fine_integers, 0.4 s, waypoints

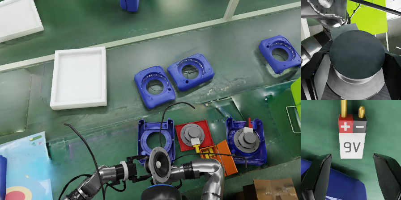R 171 -4 52, 14 8 -99, -50 86 0, 44. L 190 29 302, 18 -92 -35, 97 11 20, 52. Camera 47 34 1167, 42 -2 -91, -6 -100 0
17146,-427,5216,-7793,28846,590,4394,18962,2888,30180,14356,13980,-7692,5192

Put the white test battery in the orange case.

17684,-133,1440,-7762,28811,687,4470,18958,2890,30183,14360,13980,-7700,1061
